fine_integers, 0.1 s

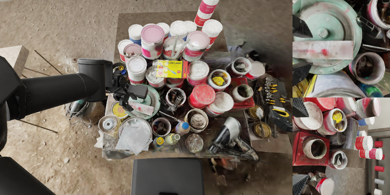R 378 -324 320, 79 23 -57, 29 -96 1, 108. L 384 287 159, -6 -26 -96, -98 19 1, 53. Camera 171 204 845, 35 2 -94, 9 -100 1
37779,-32431,31958,-26446,-3951,-13968,10800,38382,28655,15864,18546,-22563,2410,5345

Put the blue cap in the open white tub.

37779,-32431,31958,-26446,-3951,-13968,10800,40679,31056,17836,18596,-22608,2499,5419
